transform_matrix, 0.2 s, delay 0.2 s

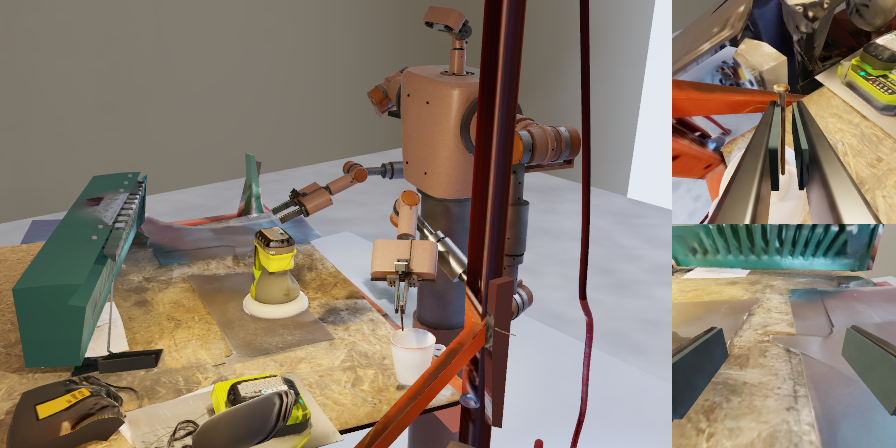R 371 -410 133, 93 1 -35, 1 -100 -1, 78. L 333 403 187, 40 72 -56, 86 -51 -5, 7. Camera 945 1675 888, -32 -88 -34, -94 34 0
right matrix: 0.355 0.012 0.935 0.371 -0.001 -1.000 0.013 -0.410 0.935 -0.005 -0.355 0.133; gripper: 0.078
left matrix: 0.323 0.857 0.401 0.333 0.462 -0.513 0.723 0.403 0.826 -0.049 -0.562 0.187; gripper: 0.007

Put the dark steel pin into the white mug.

right matrix: 0.355 0.013 0.935 0.372 -0.001 -1.000 0.014 -0.409 0.935 -0.006 -0.355 0.135
left matrix: 0.251 0.874 0.417 0.302 0.454 -0.487 0.746 0.405 0.855 0.002 -0.519 0.176; gripper: 0.000
